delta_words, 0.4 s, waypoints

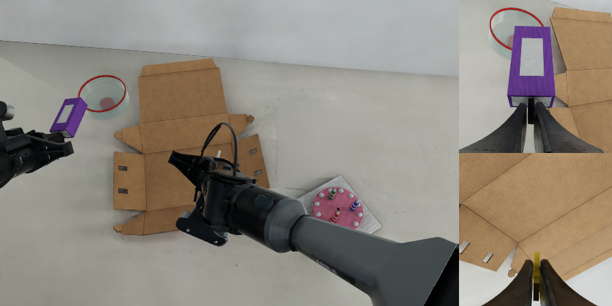R -28 589 314, -12 79 61, -88 -36 30, 4. L -312 562 364, 24 63 74, 96 -27 -9, 5. Camera 713, 0 86 51, 100 0 0

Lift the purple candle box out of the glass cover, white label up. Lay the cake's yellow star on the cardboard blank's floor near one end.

R left 107 down 49 away 18 tipaway 3 ccw 17 tipright 7 close 4 L left 4 down 1 near 2 ccw 1 close 4
